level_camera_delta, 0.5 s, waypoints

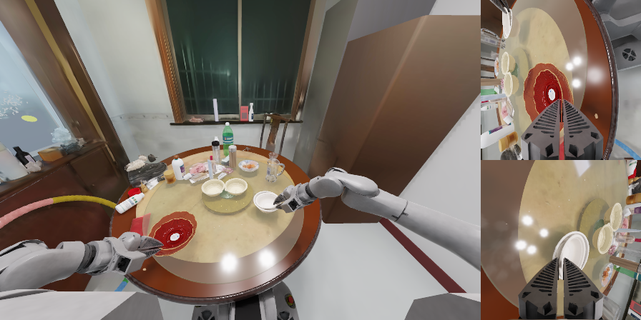R 190 564 505, -33 82 46, -58 -56 59, 11. L -327 581 306, 25 81 53, -24 58 -77, 4. Base. Camera 636, 0 50 86, 100 0 0

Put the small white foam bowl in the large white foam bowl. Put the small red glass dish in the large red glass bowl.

R499501498500500500505 L500499501500500500507 B500500500
